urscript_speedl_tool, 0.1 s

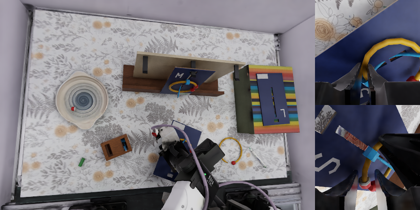R 221 619 -128, -40 77 50, -38 -64 67, 21. L 177 619 -103, -8 97 22, 82 -6 56, 7. Camera 702, 19 97 12, 98 -19 0

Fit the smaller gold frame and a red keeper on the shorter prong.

speedl(in_tool([0.013, 0.004, -0.045, 0.00, 0.00, 0.00]), a=5) # right
rq_move(198) # right
speedl(in_tool([0.000, 0.000, 0.000, 0.00, 0.00, 0.00]), a=5) # left
rq_move(255) # left
